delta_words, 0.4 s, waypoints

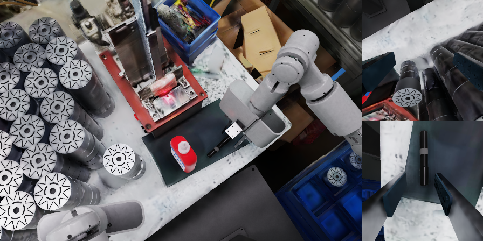R 144 811 202, -18 97 -16, -65 1 76, 40. L -163 669 -11, -13 99 3, -98 -12 -17, 88. Camera 863, 0 96 30, 100 0 0

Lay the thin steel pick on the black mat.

R left 30 away 50 cw 19 tipleft 5 open 1 L right 1 tipaway 0 close 1
